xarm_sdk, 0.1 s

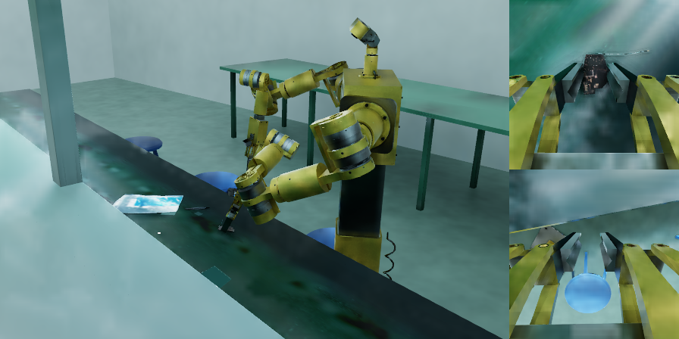R 370 -215 111, 12 8 -99, 58 -81 1, 27. L 418 76 16, 43 -3 -90, -6 -100 0, 35. Camera 77 1766 859, 13 -93 -34, -99 -14 0
right.set_servo_cartesian([369.7, -215.4, 111.4, 179.7, -8.4, 35.7])
right.set_gripper_position(251)
left.set_servo_cartesian([418.1, 76.4, 15.9, 179.7, -25.3, -3.4])
left.set_gripper_position(328)

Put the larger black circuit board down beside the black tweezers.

right.set_servo_cartesian([369.6, -215.5, 111.4, 179.7, -8.4, 35.8])
right.set_gripper_position(261)
left.set_servo_cartesian([418.1, 76.0, 16.6, 179.6, -24.9, -3.4])
left.set_gripper_position(262)
